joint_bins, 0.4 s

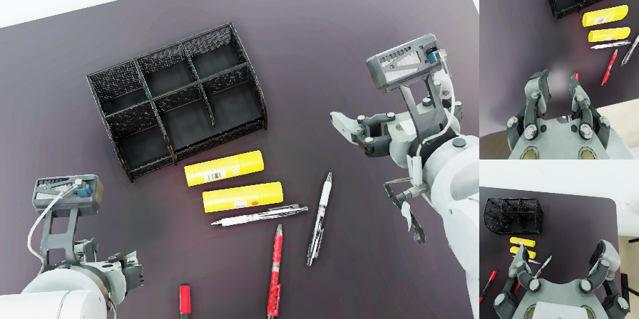R joints -88 -80 92 -127 -77 -2 64, 461 -239 213, 82 12 -56, 14 -99 0, 121. L joints 63 -56 -49 -123 59 41 -87, 361 120 142, 36 -16 -92, -20 -98 9, 35. Camera 221 0 914, 28 -8 -96, -26 -97 0

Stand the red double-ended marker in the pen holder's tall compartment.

128 128 128 128 128 128 128 255 105 123 162 145 110 148 127 71
